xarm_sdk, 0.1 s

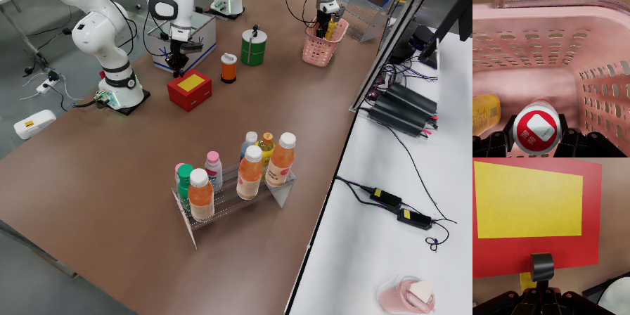R 161 -346 101, -5 -31 -95, -18 -93 31, 0. L 676 314 111, 20 1 -98, -2 -100 -1, 51. Camera 867 -1152 877, -24 54 -81, 88 47 5
right.set_servo_cartesian([160.6, -346.3, 101.3, 161.8, -0.7, -10.8])
right.set_gripper_position(0)
left.set_servo_cartesian([676.5, 314.0, 110.6, -179.4, -11.5, -1.0])
left.set_gripper_position(498)

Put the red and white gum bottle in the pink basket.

right.set_servo_cartesian([156.9, -341.5, 85.4, 161.7, -0.3, -11.3])
right.set_gripper_position(4)
left.set_servo_cartesian([682.5, 310.6, 99.9, -179.9, -12.8, 1.0])
left.set_gripper_position(106)
